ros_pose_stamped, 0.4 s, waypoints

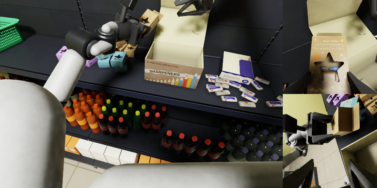R 567 -70 254, -4 87 -50, 59 -39 -71, 52. L 589 44 189, 73 -67 -14, -69 -70 -18, 44. Base. Camera 67 58 386, 69 -1 -73, -1 -100 0
right_pose: {position: {x: 0.5667, y: -0.0704, z: 0.2537}, orientation: {x: -0.821, y: -0.275, z: -0.140, w: 0.481}}
right_gripper: {position: 0.0523}
left_pose: {position: {x: 0.5895, y: 0.0439, z: 0.1890}, orientation: {x: 0.674, y: -0.339, z: 0.630, w: 0.183}}
left_gripper: {position: 0.0443}
base: {forward: 0.0000, left: 0.0000, turn_left: 0.000}

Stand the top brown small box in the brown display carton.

right_pose: {position: {x: 0.5687, y: -0.0744, z: 0.2517}, orientation: {x: -0.821, y: -0.275, z: -0.142, w: 0.479}}
right_gripper: {position: 0.0519}
left_pose: {position: {x: 0.5672, y: 0.0242, z: 0.1890}, orientation: {x: 0.626, y: -0.377, z: 0.653, w: 0.199}}
left_gripper: {position: 0.0403}
base: {forward: -0.0003, left: 0.0001, turn_left: 0.000}
